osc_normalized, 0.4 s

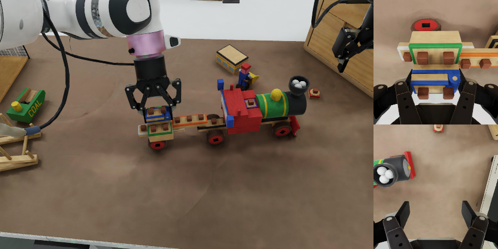R 519 -322 251, 0 -1 -100, 5 -100 1, 80. L 464 138 110, -46 -12 -88, 19 -98 4, 64. Camera -7 -2 703, 61 9 -79, 9 -100 -4

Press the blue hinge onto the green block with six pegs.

[0.000, 0.000, 0.000, 0.000, 0.000, 0.000, -0.82, 0.003, 0.000, 0.003, -0.001, 0.000, -0.003, 0.46]
